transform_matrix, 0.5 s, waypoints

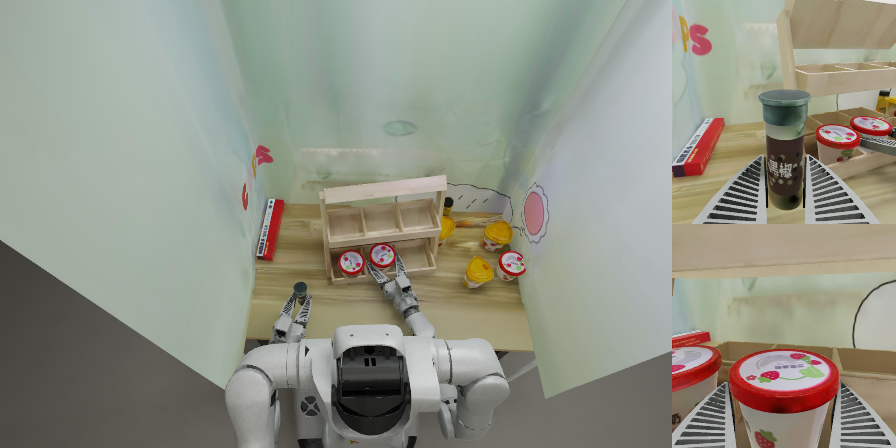R 513 -105 62, 93 33 -15, 34 -94 -1, 106. L 327 186 161, 93 -26 -26, -27 -96 0, 39. Camera -186 43 1434, 53 2 -85, -1 -100 -3
right matrix: 0.145 0.336 0.931 0.513 0.045 -0.942 0.333 -0.105 0.988 -0.007 -0.152 0.062; gripper: 0.106
left matrix: 0.249 -0.272 0.930 0.327 -0.075 -0.962 -0.262 0.186 0.966 -0.004 -0.259 0.161; gripper: 0.039

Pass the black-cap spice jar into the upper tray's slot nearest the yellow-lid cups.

right matrix: 0.150 0.429 0.891 0.422 0.074 -0.903 0.422 -0.138 0.986 0.002 -0.168 0.103; gripper: 0.107
left matrix: 0.227 -0.488 0.842 0.358 -0.131 -0.873 -0.471 0.056 0.965 -0.003 -0.262 0.177; gripper: 0.035
